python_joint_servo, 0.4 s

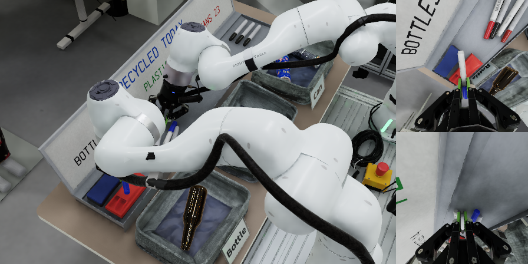R joints 43 49 -5 -63 21 130 94, 643 143 64, 12 35 -93, -89 -38 -26, 11. L joints -12 9 15 -108 -2 116 48, 596 403 140, 0 1 -100, -71 -70 -1, 14. Camera 98 865 1199, 30 -52 -80, -86 -51 1
right.servo_j([0.751, 0.855, -0.089, -1.093, 0.371, 2.269, 1.642])
right.gripper.move(0.011)
left.servo_j([-0.206, 0.154, 0.260, -1.888, -0.027, 2.033, 0.845])
left.gripper.move(0.014)

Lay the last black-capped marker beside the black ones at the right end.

right.servo_j([0.719, 0.691, -0.092, -1.287, 0.390, 2.276, 1.612])
right.gripper.move(0.000)
left.gripper.move(0.000)
